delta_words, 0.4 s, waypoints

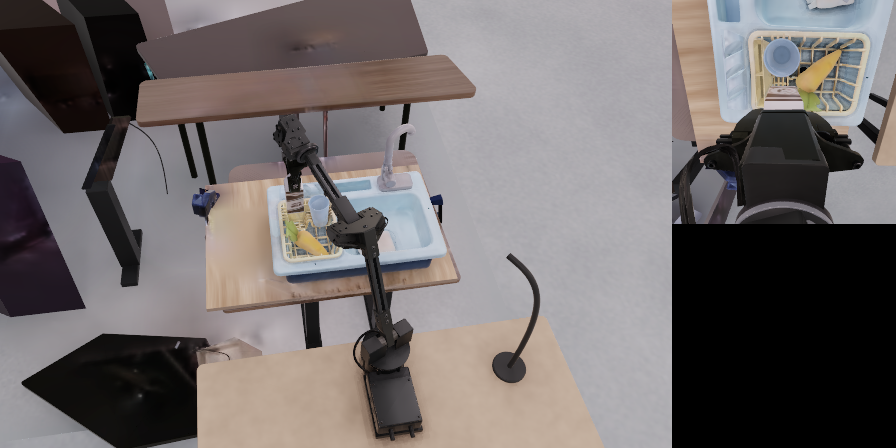R -90 935 896, 1 100 -2, 18 -2 -98, 38. Camera 1146, 0 77 64, 100 -1 0

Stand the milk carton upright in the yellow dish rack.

R right 1 down 14 near 1 tipaway 1 tipleft 1 close 38
